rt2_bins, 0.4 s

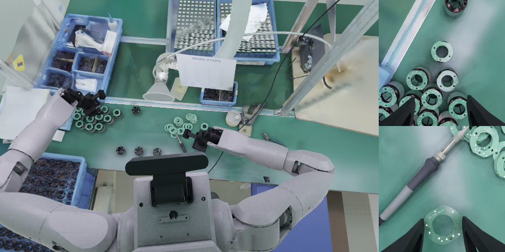R 394 -97 63, 12 36 -92, 91 -41 -4, 42. L 605 386 157, 12 -34 -93, -94 -34 0, 55. Camera 39 -44 1306, 35 -2 -94, -9 -100 -1

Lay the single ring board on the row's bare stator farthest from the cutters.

0 129 163 129 128 128 128 151 128 128 128 128 128 128 96
